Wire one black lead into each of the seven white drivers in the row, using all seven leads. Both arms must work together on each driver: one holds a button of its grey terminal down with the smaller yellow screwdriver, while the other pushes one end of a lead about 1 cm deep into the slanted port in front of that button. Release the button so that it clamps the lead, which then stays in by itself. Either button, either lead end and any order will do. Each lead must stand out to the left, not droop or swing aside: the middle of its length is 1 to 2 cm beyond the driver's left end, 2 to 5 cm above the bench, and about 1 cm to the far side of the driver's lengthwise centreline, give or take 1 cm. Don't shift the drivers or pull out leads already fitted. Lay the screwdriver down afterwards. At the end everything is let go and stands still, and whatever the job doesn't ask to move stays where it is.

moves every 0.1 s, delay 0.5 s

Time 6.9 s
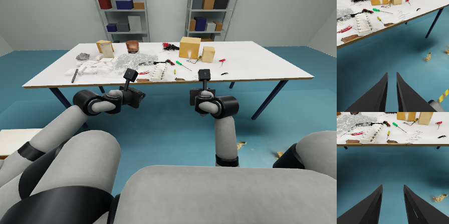C547 R534590368494547588600500507037e553609263 L472589364545548575586500449015e413574254

B518504500
B519504500
B519504499
B519505499
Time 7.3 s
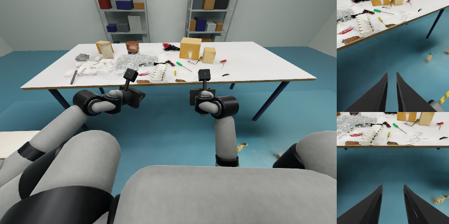C547 R534590364494547588600500507037e553609259 L472589360545548575586500449015e413575250

B518505500
B518505500
B518504499
B518504499
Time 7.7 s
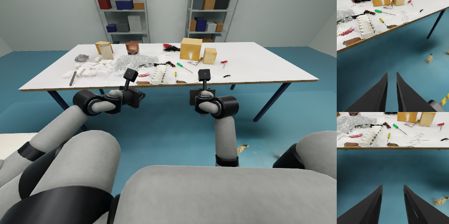C547 R535588367495547588600500506037e553607262 L472588364546548575585500448015e413573254

B519504500
B519504499
B519505499
B518505500
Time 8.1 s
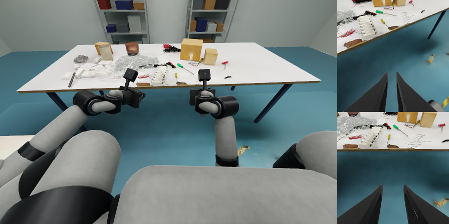C546 R534588368494547588600500507037e553607263 L472587364545548575586500449015e413573254

B518505500
B518504499
B518504499
B519504499
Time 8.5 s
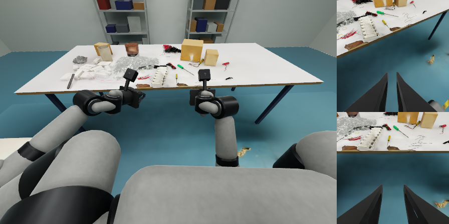C547 R531589367494547588600500507037e550608262 L469588363545548576586500449015e410574252

B519504500
B519505500
B519505499
B518505499
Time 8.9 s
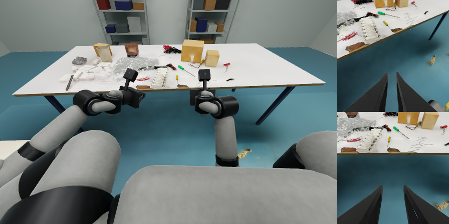C547 R533589367493547588600500507037e552608262 L470589363545548576586500449015e412574252

B518504499
B518504499
B518504500
B519504500
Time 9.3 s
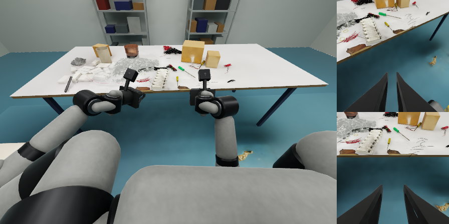C547 R534590368493547588600500508037e554609263 L471590364545548576586500449015e414575253

B519504499
B519504499
B518505499
B518505499
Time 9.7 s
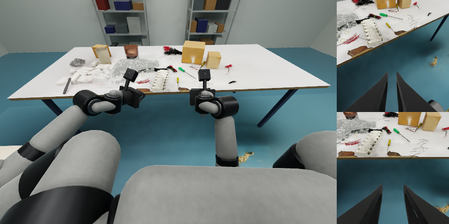C547 R533591366494547588600500507037e552610261 L471591362545548576586500449015e412576252

B518505500
B518504500
B519504499
B519504499
